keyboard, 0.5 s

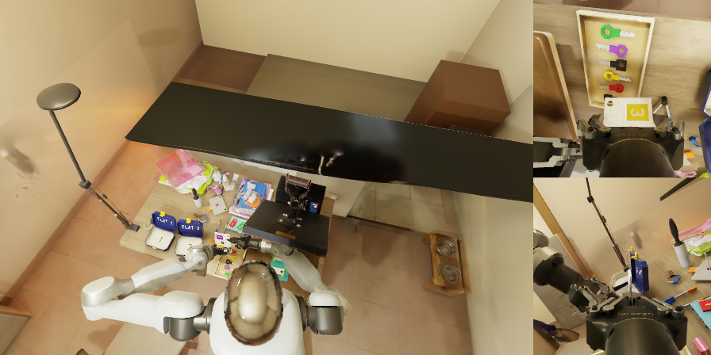R -188 1311 498, -96 18 21, 27 45 85, 3. L -215 1366 475, 27 83 48, -96 19 22, 84. Camera 1455, 1 83 56, 100 -1 0

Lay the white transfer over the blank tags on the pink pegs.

R> r1 w1 x3 L> e1 z16
